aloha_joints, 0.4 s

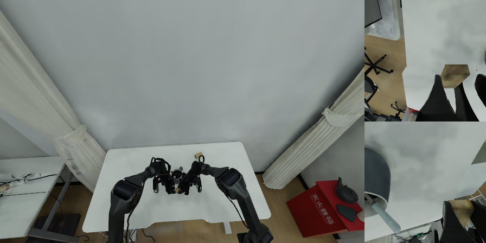R joints 30 133 -79 49 48 86, 289 20 133, -25 51 -83, -97 -5 26, 28. L joints -26 122 -76 -27 54 -106, 296 63 155, -22 -31 -93, 97 7 -25, 49. Camera -43 17 1117, 68 -4 -73, -8 -100 -1
[-0.447, 2.122, -1.320, -0.463, 0.937, -1.853, 0.49, 0.528, 2.316, -1.378, 0.859, 0.845, 1.500, 0.28]

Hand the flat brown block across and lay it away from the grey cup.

[-0.453, 2.134, -1.303, -0.472, 0.909, -1.833, 0.47, 0.528, 2.316, -1.376, 0.859, 0.845, 1.500, 0.12]
